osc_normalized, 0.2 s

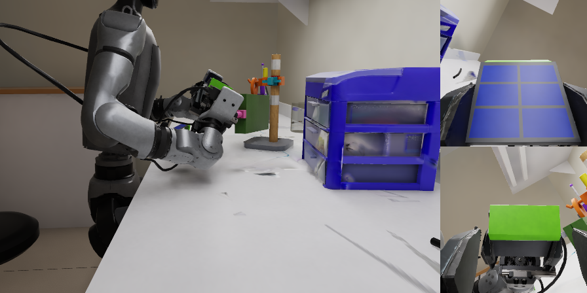R 190 -48 168, 26 77 59, 88 7 -47, 65. L 189 2 173, 25 -90 35, -87 -6 48, 60. Camera 85 -795 208, 14 97 -21, 99 -14 0

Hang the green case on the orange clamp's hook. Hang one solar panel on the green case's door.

[-0.036, -0.075, -0.036, -0.060, -0.041, -0.038, -0.65, -0.003, 0.083, 0.012, 0.019, -0.032, 0.077, 0.52]
